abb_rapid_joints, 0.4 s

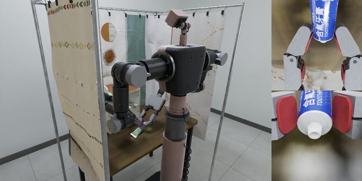R joints -84 95 91 -77 37 87 -99, 304 10 58, -4 67 -74, 100 6 0, 30. L joints -89 -88 -100 97 -44 -101 91, 296 73 91, 0 -66 -75, 100 0 0, 106. Camera -596 848 805, 72 -60 -34, -64 -77 0
T_ROB_R: MoveAbsJ [-83.7,95.3,90.5,-76.6,36.7,86.7,-98.6], vmax, fine, tool0;
T_ROB_R: g_MoveTo 30.1;
T_ROB_L: MoveAbsJ [-89.0,-88.2,-100.2,97.3,-43.6,-101.4,91.2], vmax, fine, tool0;
T_ROB_L: g_MoveTo 105.9;

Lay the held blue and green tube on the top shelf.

T_ROB_R: g_MoveTo 29.5;
T_ROB_L: MoveAbsJ [-89.0,-87.8,-100.6,98.3,-44.0,-102.4,90.7], vmax, fine, tool0;
T_ROB_L: g_MoveTo 105.8;
